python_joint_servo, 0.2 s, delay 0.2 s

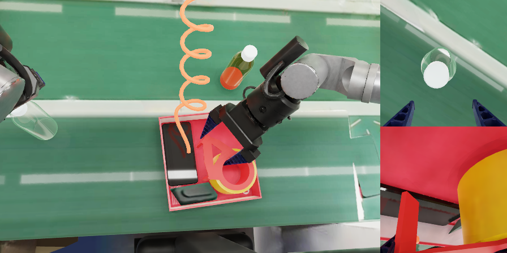R joints -77 -37 93 -80 -123 48 0, 263 23 72, -33 45 -83, -80 -60 0, 82. L joints -5 87 8 -121 76 90 23, 323 419 256, 23 16 -96, 57 -82 0, 59. Camera 146 200 833, 22 -15 -96, -4 -99 14
right.servo_j([-1.349, -0.648, 1.631, -1.397, -2.153, 0.844, 0.009])
right.gripper.move(0.082)
left.servo_j([-0.094, 1.517, 0.148, -2.114, 1.329, 1.575, 0.396])
left.gripper.move(0.059)

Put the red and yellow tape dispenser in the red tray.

right.servo_j([-1.332, -0.632, 1.634, -1.365, -2.151, 0.845, -0.015])
right.gripper.move(0.063)
left.gripper.move(0.060)
